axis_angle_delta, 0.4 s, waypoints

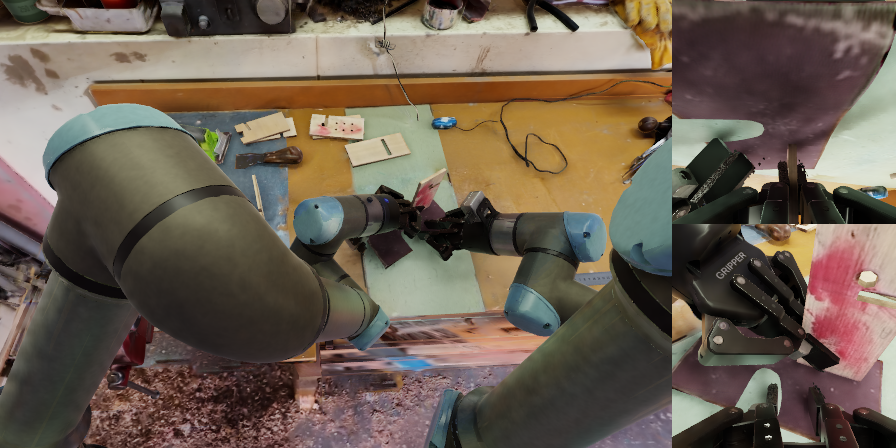R 479 -227 15, 46 54 -71, 77 -64 0, 28. L 527 -209 26, 40 -71 -57, 87 49 0, 7. Camera 100 4 742, 48 -5 -87, -6 -100 2

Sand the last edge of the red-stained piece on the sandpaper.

right position: 0.0 0.0 0.0; gripper: 2.8
left position: -1.3 2.1 -0.1; rotation: 0.37 0.92 -0.11 0.2; gripper: 0.0
